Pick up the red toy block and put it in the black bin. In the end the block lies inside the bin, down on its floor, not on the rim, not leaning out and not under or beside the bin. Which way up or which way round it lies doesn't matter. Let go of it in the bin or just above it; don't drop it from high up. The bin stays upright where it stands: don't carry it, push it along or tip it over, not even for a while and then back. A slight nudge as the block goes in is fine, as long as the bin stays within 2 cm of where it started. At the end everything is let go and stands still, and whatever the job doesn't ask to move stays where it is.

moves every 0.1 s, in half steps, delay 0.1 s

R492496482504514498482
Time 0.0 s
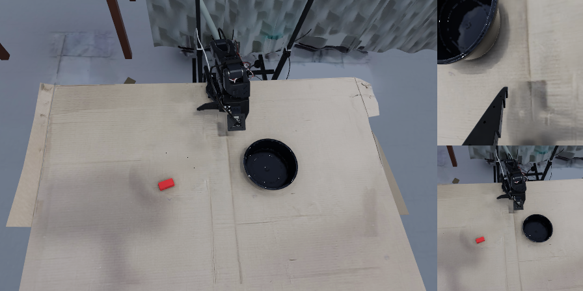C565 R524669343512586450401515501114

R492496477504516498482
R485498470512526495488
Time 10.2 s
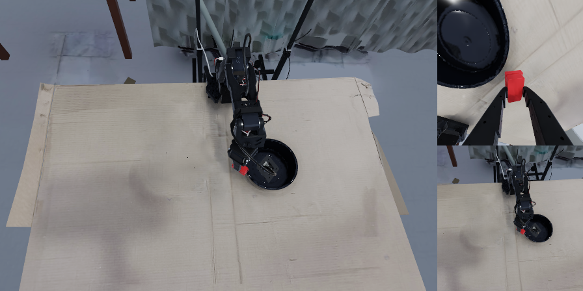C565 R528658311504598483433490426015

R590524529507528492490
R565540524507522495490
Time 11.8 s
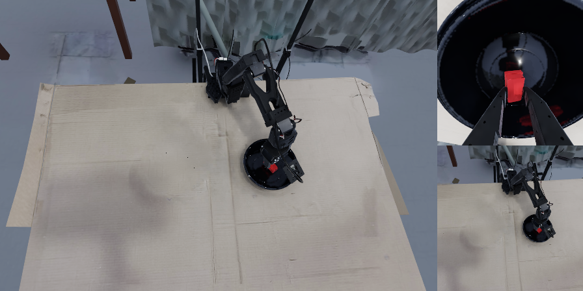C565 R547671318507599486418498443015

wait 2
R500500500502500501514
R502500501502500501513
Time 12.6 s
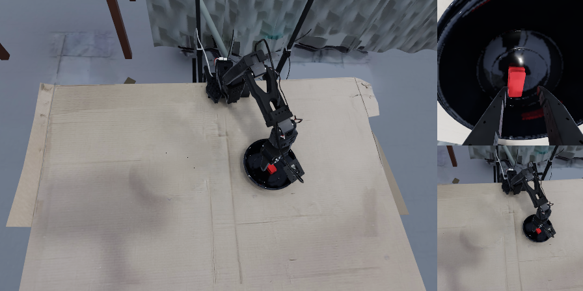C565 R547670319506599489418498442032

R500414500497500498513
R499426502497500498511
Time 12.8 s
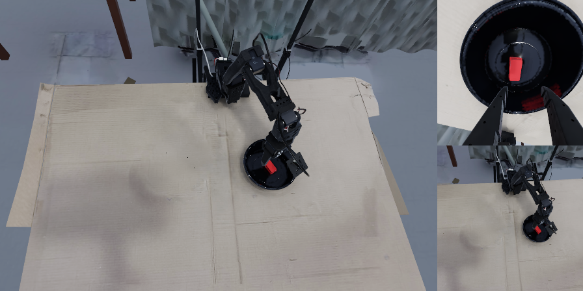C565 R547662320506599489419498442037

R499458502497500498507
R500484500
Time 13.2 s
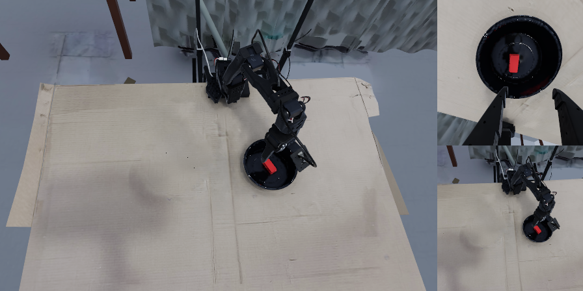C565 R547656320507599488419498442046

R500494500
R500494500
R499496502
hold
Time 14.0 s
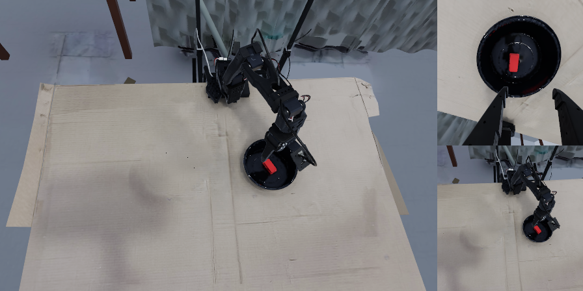C565 R547655320507599487419498442046

hold
hold
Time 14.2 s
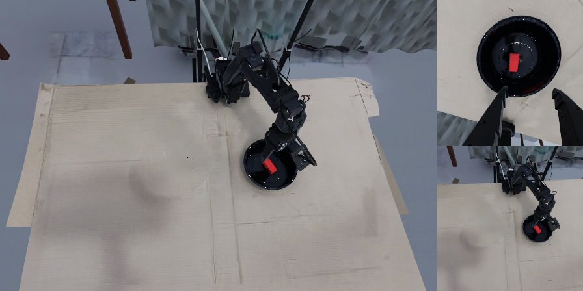C565 R547655320507599487419498442046

hold
hold
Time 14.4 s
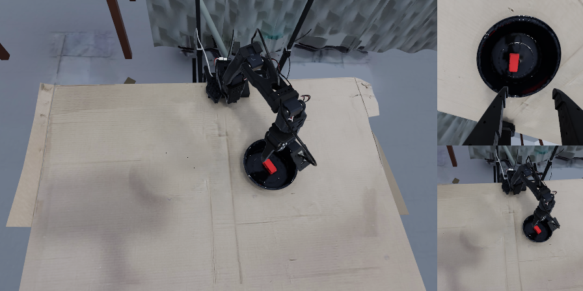C565 R547655320507599487419498442046

hold
hold
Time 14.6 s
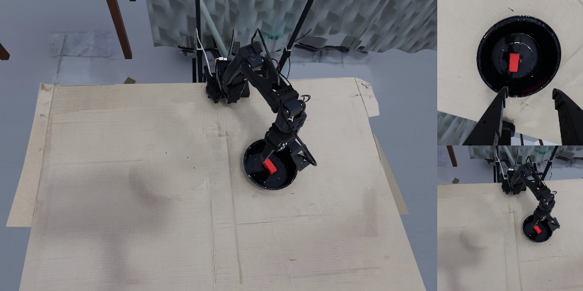C565 R547655320507599487419498442046

hold
hold
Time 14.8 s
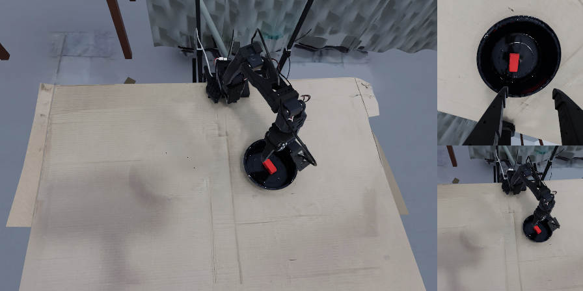C565 R547655320507599488419498442046

done
